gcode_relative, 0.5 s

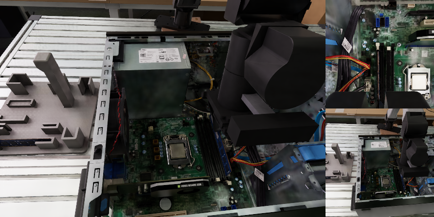R 429 177 64, 25 12 -96, 40 -92 -1, 1. Camera 669 120 388, -59 -15 -79, -31 95 5

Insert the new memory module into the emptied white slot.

G91 G1 X-0.1 Y1.4 Z-4.9 A0.0 B0.0 C0.0 S0.0
